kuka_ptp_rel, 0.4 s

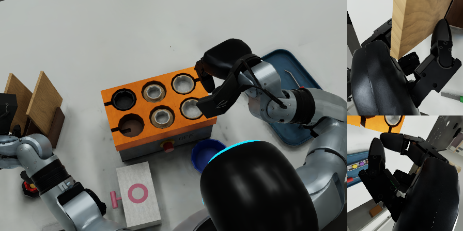R joints -53 -54 36 -38 -48 57 71, 284 -104 190, -1 -2 -100, 92 38 -2, 0, tips 14 84 126, 15 87 126, -36 41 63. L joints -50 31 13 34 44 61 -27, 399 308 107, 40 -50 -77, -61 -77 18, 7, tips 6 -82 126, 7 -91 126, -41 -45 60. Camera -69 135 950, 40 -17 -90, -39 -92 0

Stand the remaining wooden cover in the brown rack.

L: PTP_REL {A1 0.71, A2 -1.39, A3 1.56, A4 2.48, A5 -0.43, A6 -2.86, A7 3.28}
L: GRIP(0.0)
